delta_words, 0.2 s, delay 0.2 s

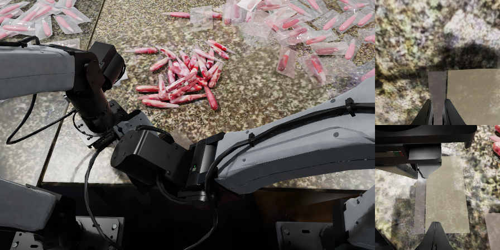R -106 483 243, -50 65 57, 75 0 66, 0. L -182 524 296, 1 100 2, 75 -2 66, 12. Camera 546, -1 84 54, 100 2 0

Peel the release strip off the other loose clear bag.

R right 0 tipaway 0 L left 3 down 11 near 7 tipnear 2 tipleft 1 close 1
